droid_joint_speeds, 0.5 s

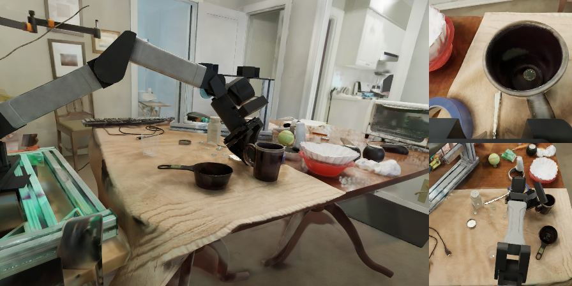R joints -6 150 134 -40 30 61, 608 -114 20, 43 -55 -72, -90 -33 -29, 24. Camera 204 -655 232, 45 86 -25, 89 -45 8

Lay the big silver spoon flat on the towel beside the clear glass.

[0.00, 0.00, 0.00, 0.01, 0.00, 0.00, 0.67]
